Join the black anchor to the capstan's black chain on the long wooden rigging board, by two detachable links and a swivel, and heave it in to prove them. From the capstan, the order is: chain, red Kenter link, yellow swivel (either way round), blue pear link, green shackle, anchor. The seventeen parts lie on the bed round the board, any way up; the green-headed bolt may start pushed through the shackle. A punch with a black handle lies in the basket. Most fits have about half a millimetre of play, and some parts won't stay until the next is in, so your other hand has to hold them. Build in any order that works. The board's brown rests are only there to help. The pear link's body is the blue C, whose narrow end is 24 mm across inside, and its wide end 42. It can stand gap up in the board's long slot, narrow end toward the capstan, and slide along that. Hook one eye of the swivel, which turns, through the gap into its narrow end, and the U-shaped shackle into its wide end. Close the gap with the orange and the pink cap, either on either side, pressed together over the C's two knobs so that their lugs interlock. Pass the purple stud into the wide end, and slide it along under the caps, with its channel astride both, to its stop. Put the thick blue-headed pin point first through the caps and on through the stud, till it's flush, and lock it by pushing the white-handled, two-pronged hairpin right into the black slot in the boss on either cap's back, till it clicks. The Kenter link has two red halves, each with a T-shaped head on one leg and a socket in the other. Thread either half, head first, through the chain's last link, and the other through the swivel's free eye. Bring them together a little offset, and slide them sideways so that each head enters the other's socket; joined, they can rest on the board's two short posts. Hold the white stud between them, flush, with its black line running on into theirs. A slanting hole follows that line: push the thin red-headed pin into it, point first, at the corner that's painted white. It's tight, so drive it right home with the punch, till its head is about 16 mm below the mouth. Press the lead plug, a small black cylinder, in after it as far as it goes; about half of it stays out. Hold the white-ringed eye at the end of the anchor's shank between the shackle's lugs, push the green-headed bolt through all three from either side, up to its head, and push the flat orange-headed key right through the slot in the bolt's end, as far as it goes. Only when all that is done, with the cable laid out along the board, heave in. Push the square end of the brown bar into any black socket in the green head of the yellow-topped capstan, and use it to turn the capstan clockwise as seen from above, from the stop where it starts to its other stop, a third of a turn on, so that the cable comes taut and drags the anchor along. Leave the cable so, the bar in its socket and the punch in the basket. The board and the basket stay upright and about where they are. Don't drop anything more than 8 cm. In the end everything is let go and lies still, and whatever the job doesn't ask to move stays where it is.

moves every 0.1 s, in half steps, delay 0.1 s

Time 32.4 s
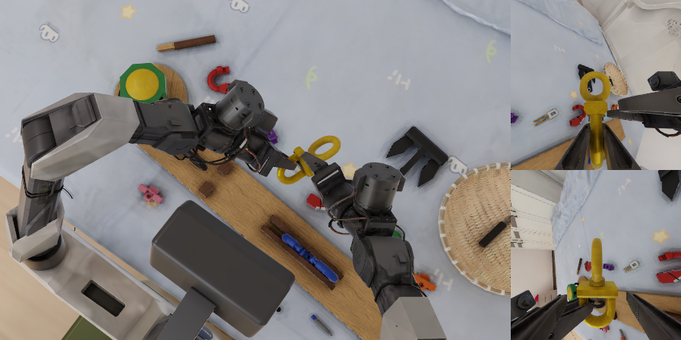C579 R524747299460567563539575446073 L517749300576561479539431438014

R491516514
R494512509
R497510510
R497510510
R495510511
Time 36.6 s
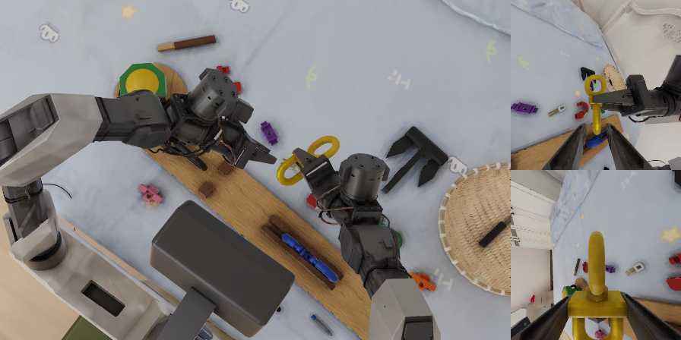C579 R521752302460567563545574450056 L505742303575563482541434437026

R499506471511474482490 L439508522515492514500
R496506464518466477490 L421510528519488519500
R495506459520460473490 L408512530521488522500
R496506451523456471490 L396510534522488526500
R495506449528452470490 L388512537522486531500
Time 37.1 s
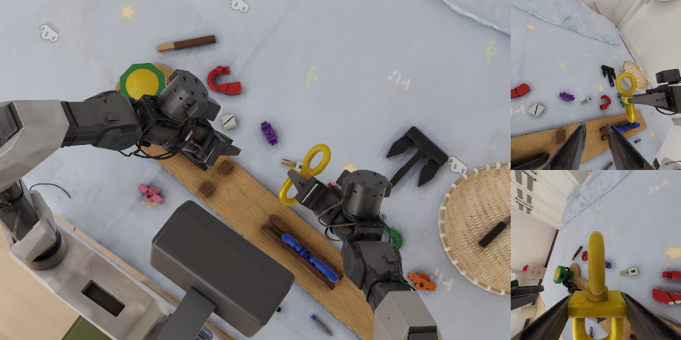C579 R519754292454566560577563489056 L482747311560580503559458431026

R495506446528452470490 L386512537524488532500
R495508446528452470490 L384514535521490532500
R494506448529454469490 L392514535518490531500
R495508446530454470490 L400512533515490531500
R493506446532452472490 L416510527512492526500
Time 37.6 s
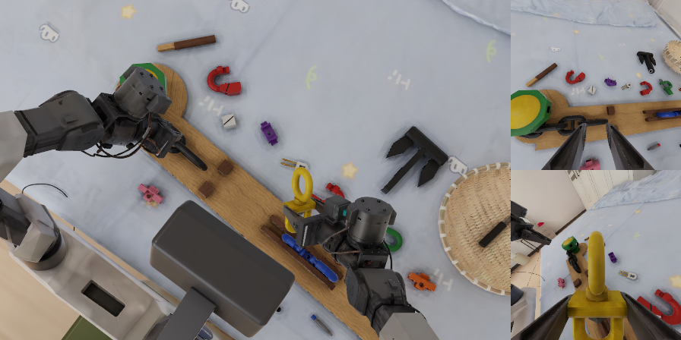C579 R518756281448564556585537537056 L458750319537591519571486431026

R495508446532454472490 L428510523508492521500
R495506452531460475490 L444508518506494518500
R496506454528464477490 L456506515505496514500
R496514461521468482490 L476504508503498508500
R496522468518474487490 L490502503
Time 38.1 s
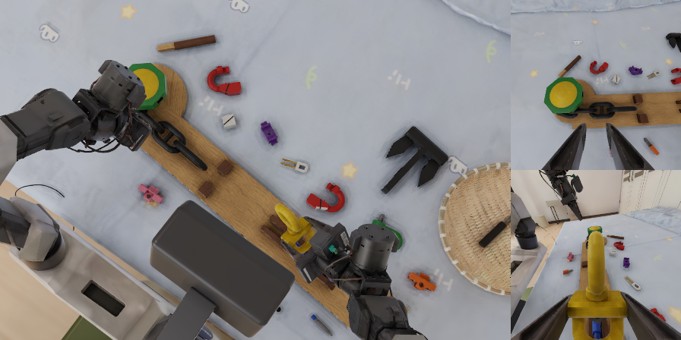C579 R517757269442562553569502572056 L445752323523594525574500433026

R499536481510488493490
R497546490
R497536492
R496522491494496502490
R496508495
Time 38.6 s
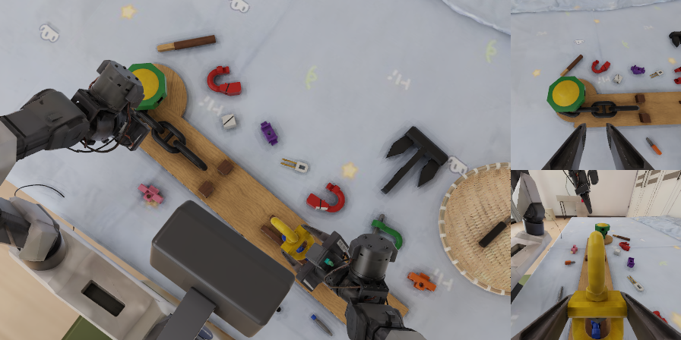C579 R516764267441561553565497576056 L445752323523594526574500433026

R499506498
R500504500
R500504500
hold
hold
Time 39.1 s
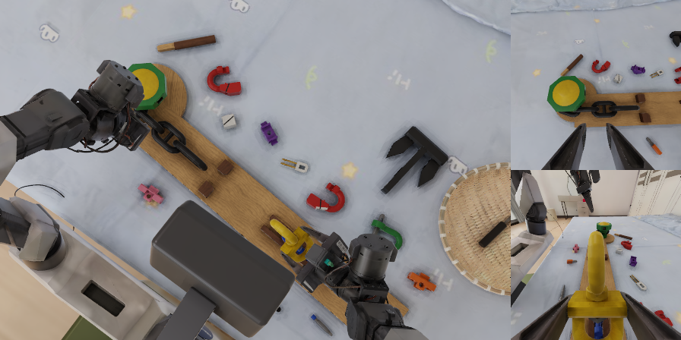C579 R516764267441562552565498576056 L445752323523594526574500433026

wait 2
R502514499
R503526498
R504536495498500497490
R500542490
R502540493
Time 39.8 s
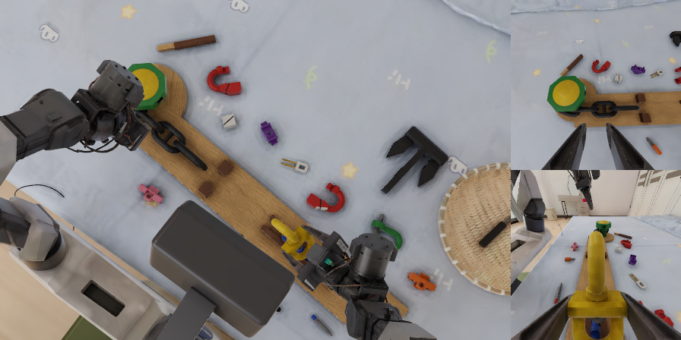C579 R517769268441561553565496576056 L445752323523594526574500433026

R504540492
R494532499496500498490
R483526507495500496490
R475518513494498495490
R473514517494498495490
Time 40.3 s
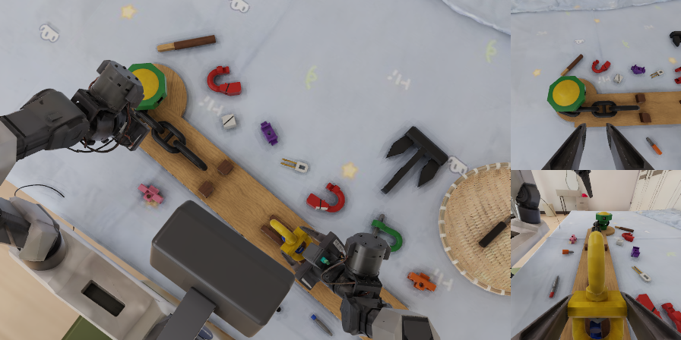C579 R516776269443565551565496576056 L445752323523594526574500433026

R473512520490500490490
R473514517487500485490
R475512516484500482490
R481512514483500480490
R484512512482500479490
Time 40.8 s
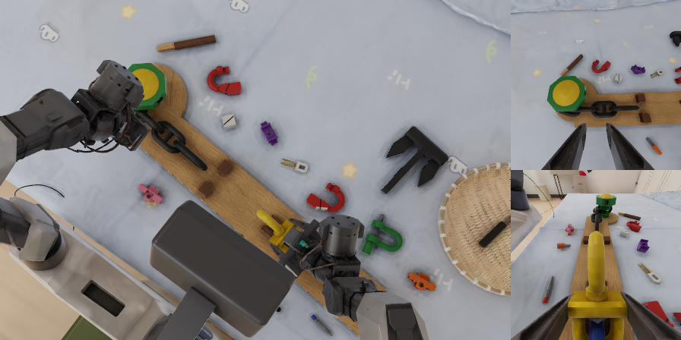C579 R511780273456580541565497576056 L445752323523594526574500433026

R485512511479500478490
R484514509479500478490
R485514511481500477490
R488516507481500477490
R489516505481500477490
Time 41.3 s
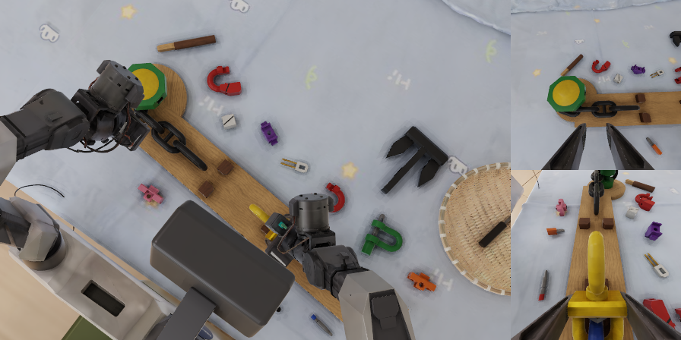C579 R510783274474593525565497576056 L445752323523594526574500433026

R492518503480500475490
R493518500478500477490
R493518500478500477490
R493520500480500475490
R493518500482500479490
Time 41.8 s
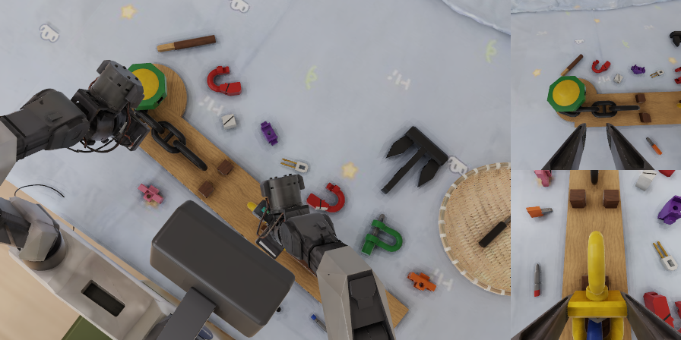C579 R510786275493599510565497576056 L445752323523594526574500433026

R492518499484498482490
R494512499490498490490
R494508499
R498504497
R499504498
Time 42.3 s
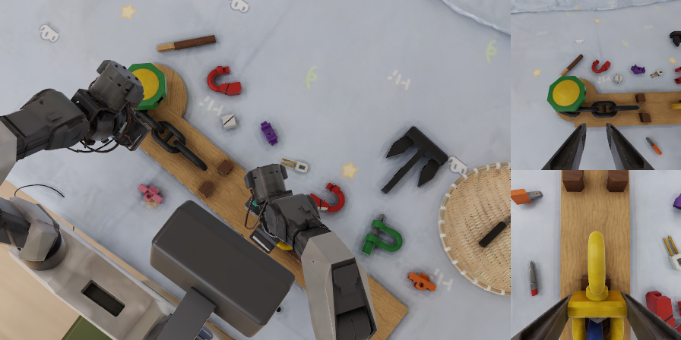C579 R509787275500600503564498576056 L445752323523594526574500433026

R498504497
R498504497
R498504497
R498504497
hold
hold
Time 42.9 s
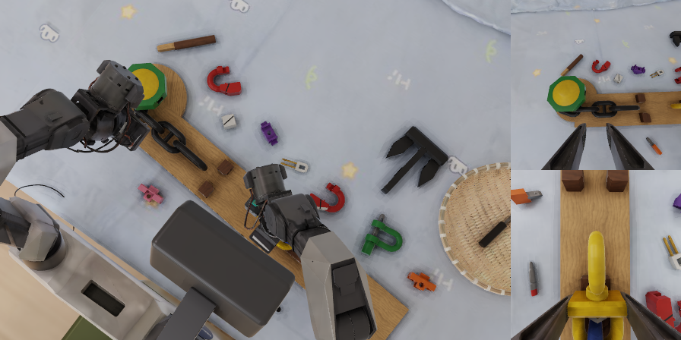C579 R509787275501600503564497576056 L445752323523594526574500433026

hold
hold
R500502500500500500516
R500502500500500500516
R500502497500500500513
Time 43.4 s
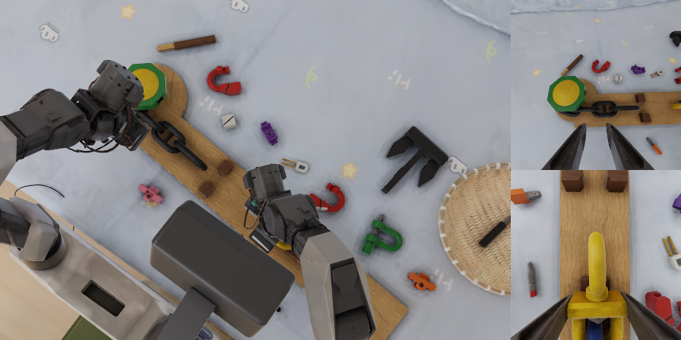C579 R509788275501600503565497576070 L445752323523594526574500433026

R503496498
R503492500
R501494502
R501494502
R501480502
R501468502
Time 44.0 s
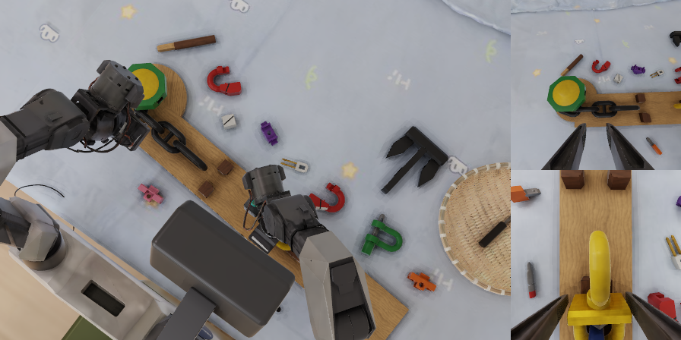C579 R509788274501600502564498576071 L445752323523594526574500433026

R498452504
R498442504
R498448504
R499456506
R501476504
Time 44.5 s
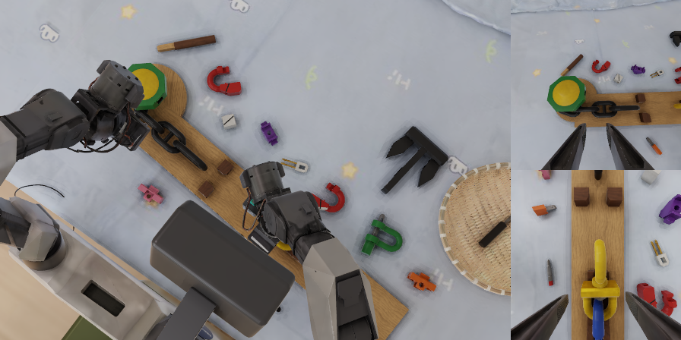C579 R509776274500600502564498577071 L445752323523594526574500433026

R501490504
hold
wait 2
R514496492503510500500 L510506510497494500500
R528492484503520500500 L521514522494490499500
R549482469504530502500 L532528536488484501500
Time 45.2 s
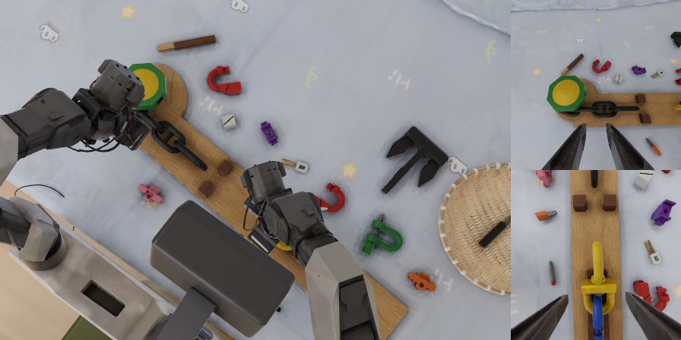C579 R510775273500600503569497572071 L446753324522594525577499436026

R561476465505538504500 L536538543485480503500
R579466452508546504500 L547550555482476506500
R588460448512554506500 L555558562479472508500
R602452436515562507500 L565568572478466511507
R609448433518568504500 L568576576478464511507
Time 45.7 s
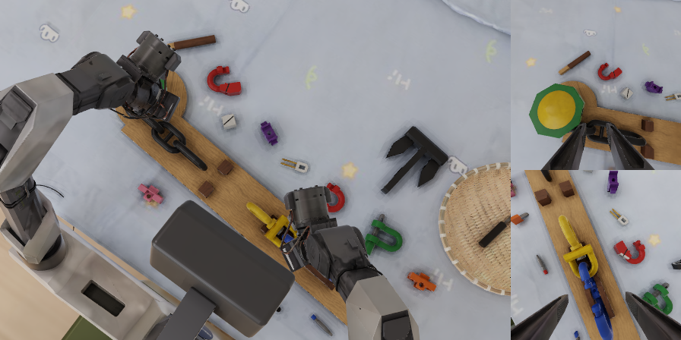C579 R529769262500599510594496535071 L458763338513598515591494458030

R613446427520568503500 L567576575478466511506
R613446427522568503500 L561574570479468513500
R606448432521564502500 L551564559484474509500
R600452437520558500500 L545558551486478508500
R583460447519550499500 L533546538490482507500
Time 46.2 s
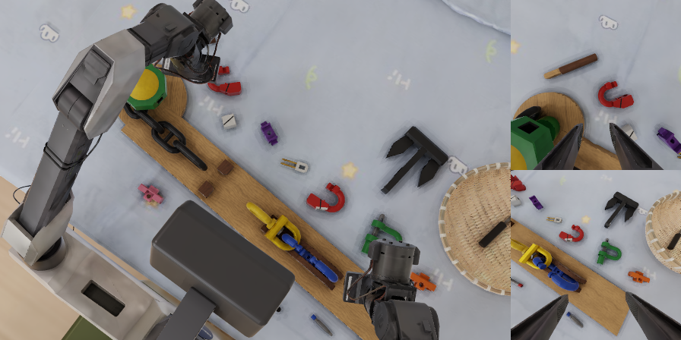C579 R556757246508597524597497477071 L471776354502600503599498484035

R571466451516544498500 L528540532494486505500
R552476462513532501500 L515526514495494504500
R543482471510524497500 L509516509
R523492483506512498500 L502506499
R506498491
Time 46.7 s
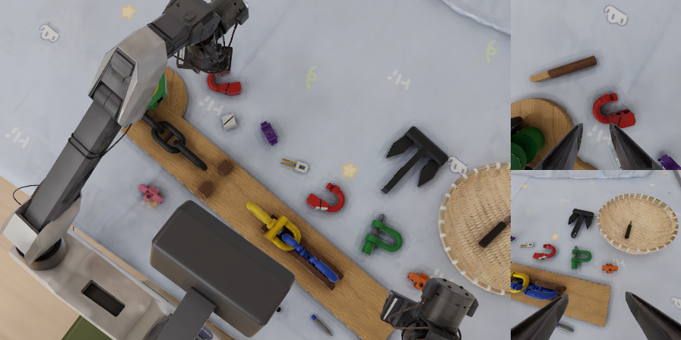C579 R568752238517594530588500453071 L475781357500600499599500490035

R499502496
hold
hold
hold
hold
hold
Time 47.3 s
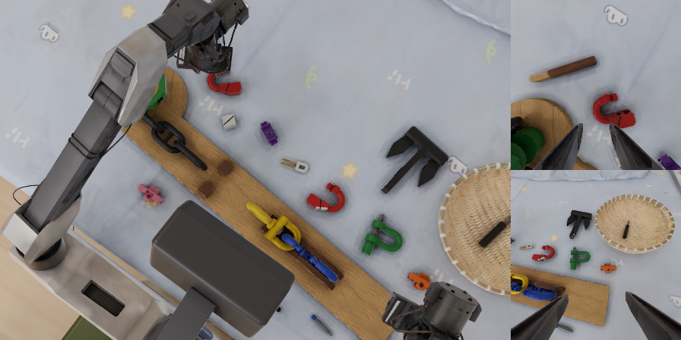C579 R568752238516594530588500452071 L475781357500600499599500490035

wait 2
L500514503
L500530503
L497542500
L496544498
L496532498
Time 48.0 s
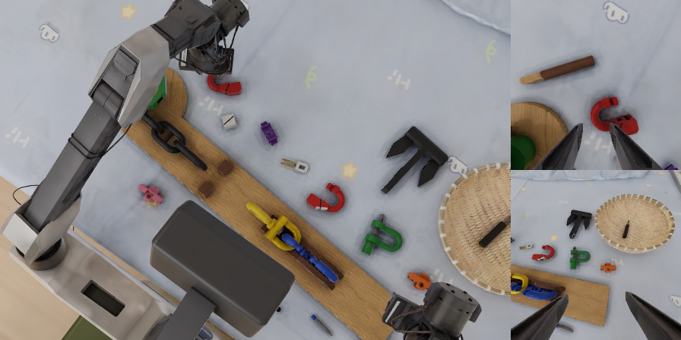C579 R568752238516594530588500453071 L476786358501600501600499490035

L496530498
L496530501
L494532499
L495526496
L496522498
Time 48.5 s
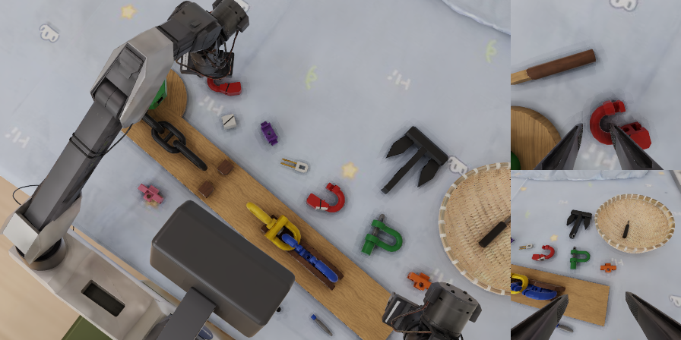C579 R568752238516594530588500453071 L475792358500600501600500491035

L499522498
L496524498
L495524496
L495518496
L498512497
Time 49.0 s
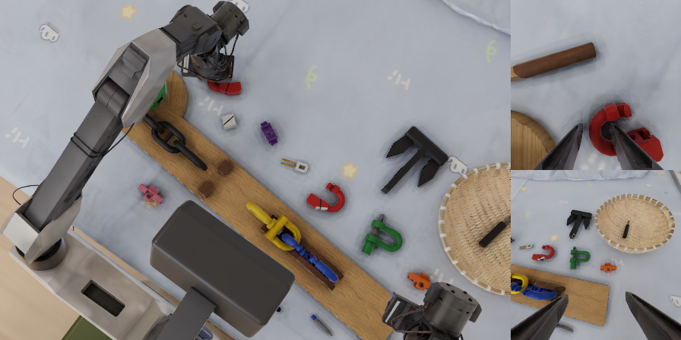C579 R568752238516594530588500453071 L475795358500600501600500491035

L499508498
L499506498
L498506497
L499504498
hold
L499504498
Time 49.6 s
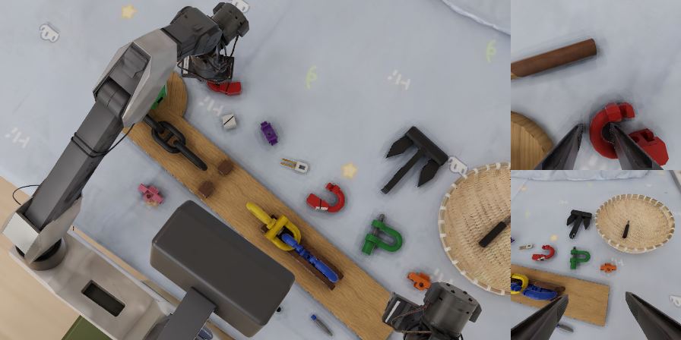C579 R568752238516594530588500453071 L475796358500600500600500490035

hold
hold
hold
L500500500500500500465
L500500500500500500465
L500500500500500500480
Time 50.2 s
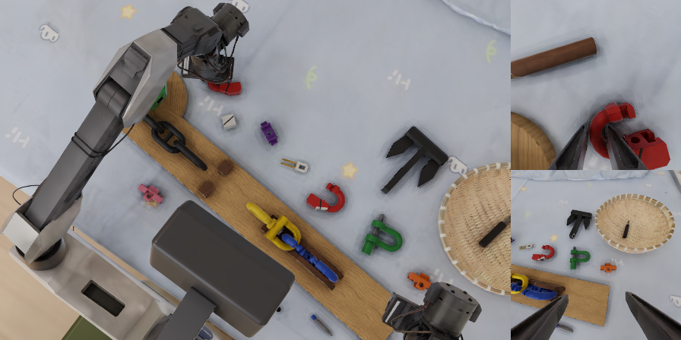C579 R568752238516594530588500453071 L475796358500600500600500490015

L498500501500500500486
L498500501500500500486
L498500501500500500486
L500486500
L503472500
L503460500
L508452504
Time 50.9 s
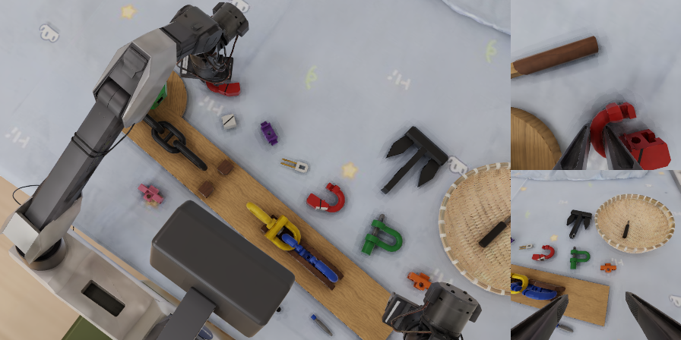C579 R568752238516594530588500453071 L475794358499600499599501490015

L507454502
L505458504
L504474502
L504486502
L503492500
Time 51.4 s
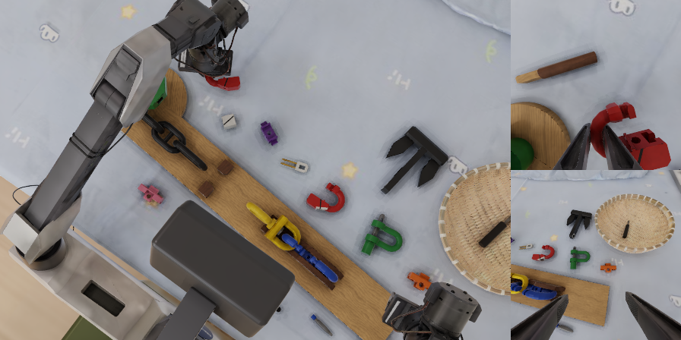C579 R568752238516594530588500453071 L475787358499600499600500490015

L501492502
L502492503
L503494500
L503496500
hold
hold
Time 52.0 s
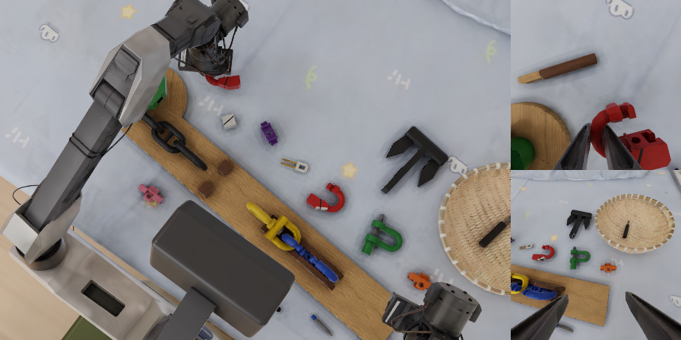C579 R568752238516594530588500453071 L475786358500600500600500490015

hold
R495498506499492496500 L507494485499498496490
R488496511501482492500 L513488473497496492490
R479494518502470486500 L522474452493496488490
R474494522501466482500 L530466443492496486490
R465492530503458478495 L537456426490494483490
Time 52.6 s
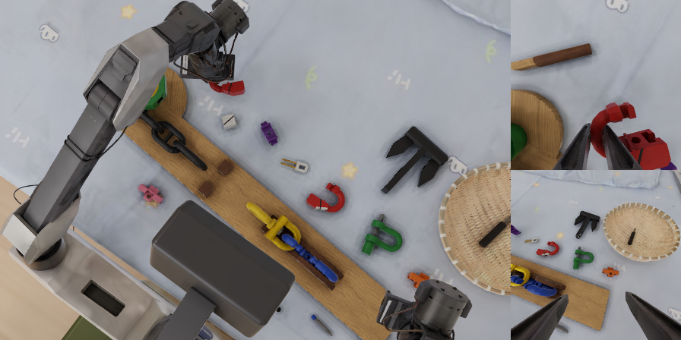C579 R565751241519592534595492469071 L478783350507600496600493495015

R460492534504450475495 L545452415486492478490
R454492536503444470494 L547444401482492479490
R452490540504442468500 L549440397479492478490
R447490543504442465495 L554440394477494479490
R447492543504442465500 L551442393476494480490
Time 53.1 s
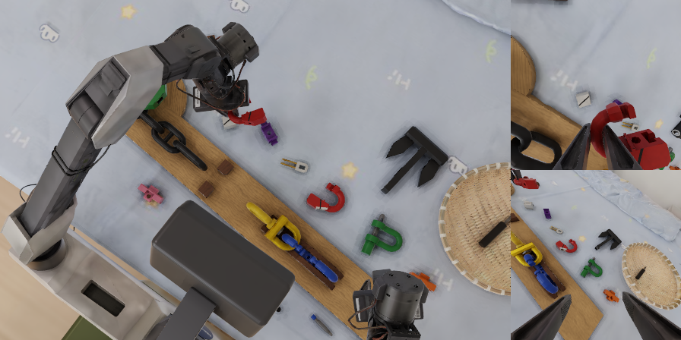C579 R555748251525584549592463516062 L491771327525595480597476509015

R443496541503442463495 L553442392474496482490
R446496542503446460500 L550442392474496484490
R443496544505446459494 L550446399475498486490
R443494544504446458495 L548448406475500486490
R441496545503450456494 L541458421477500489490
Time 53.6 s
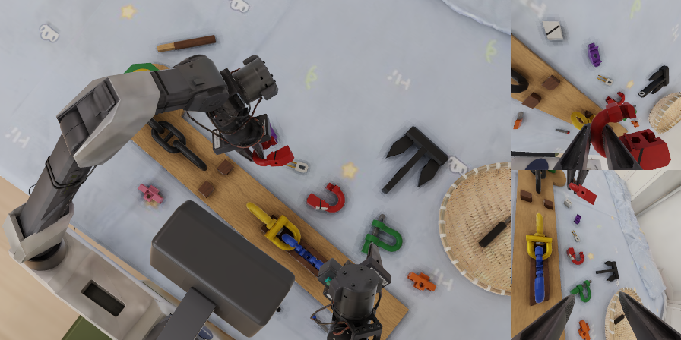C579 R542744263526569567547430554053 L504757299539582459592467522015

R440496546504452455500 L534466431481500494490
R435498547505452452494 L527476448485502496490
R435498547506454451495 L522480459488502497490
R437498546506458454495 L512492479493500498490
R442500542503464456500 L504500492
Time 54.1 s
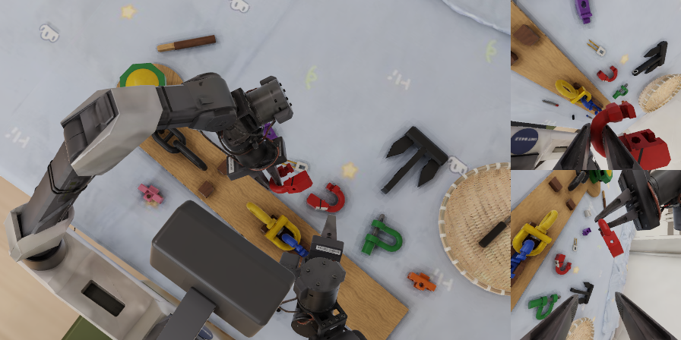C579 R529740274523555581494418557045 L509751290542576451591467526015

R448500538504470462500
R453500537505474466500 L500504497
R462500530504482475500 L500504497
R467502522501486482500 L499504498
R479500513500492490500
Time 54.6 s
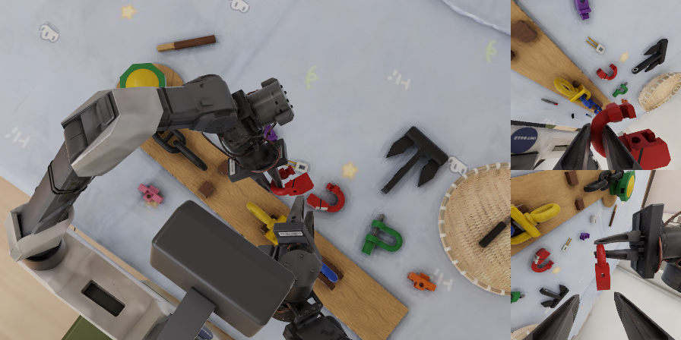C579 R520739282520545587460423550044 L509751290542576450591467526015

R489500505
R495500504
R495498504
R495500504
R495500504
R496500501
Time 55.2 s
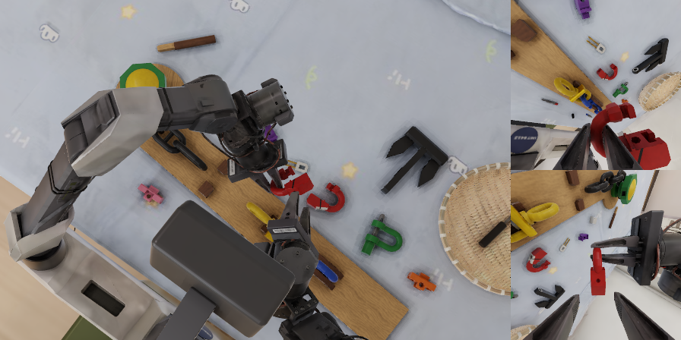C579 R519739283519545587459423549044 L509752289542576450591467526015

hold
hold
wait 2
R503504510
R505510521502500499500
R510516525
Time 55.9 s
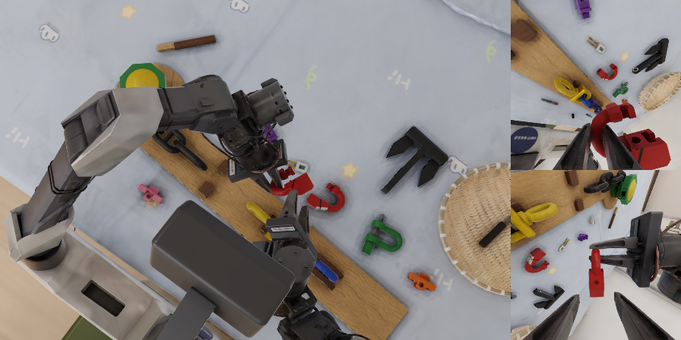C579 R519739285520544587458423548044 L509752289542576450591467526015

R509518523
R507512520
R505508514
R505508511
R507508512
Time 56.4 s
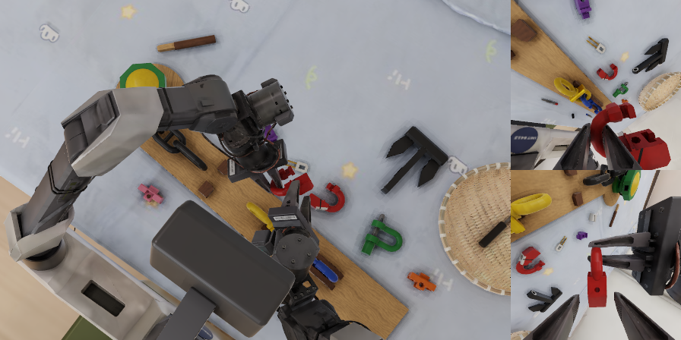C579 R520742289520545587458423549044 L509752289542576450591467526015

R506508515
R505508514
R504506509
R505504504
R504502502
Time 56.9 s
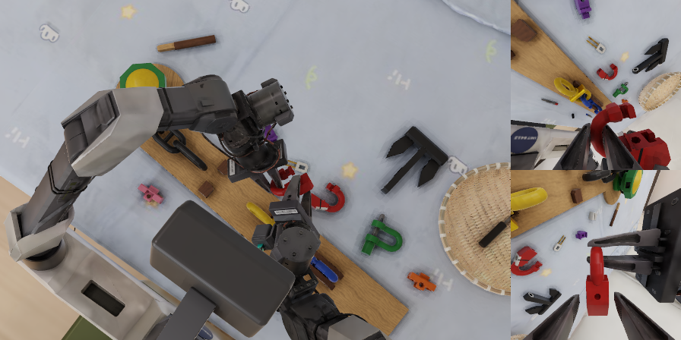C579 R521743291520545587458423549044 L509752289542576450591467526015

R504500502
hold
R503502500
R503502500
hold
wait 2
